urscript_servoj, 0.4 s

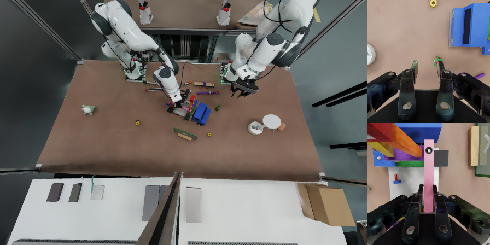R joints 48 20 0 -111 7 146 -22, 445 -4 183, 11 24 -96, 91 -41 0, 18. L joints -64 -32 39 -134 22 119 -12, 452 368 365, 19 -8 -98, -42 -91 0, 32. Camera 877 25 1053, -31 0 -95, -2 100 0
servoj([0.8330, 0.3527, 0.0081, -1.9328, 0.1243, 2.5542, -0.3903]) # right
rq_move(202) # right
servoj([-1.1091, -0.5582, 0.6785, -2.3358, 0.3810, 2.0702, -0.2136]) # left
rq_move(158) # left

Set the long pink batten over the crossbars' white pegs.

servoj([0.8314, 0.3614, 0.0103, -1.9450, 0.1292, 2.5759, -0.3956]) # right
rq_move(255) # right
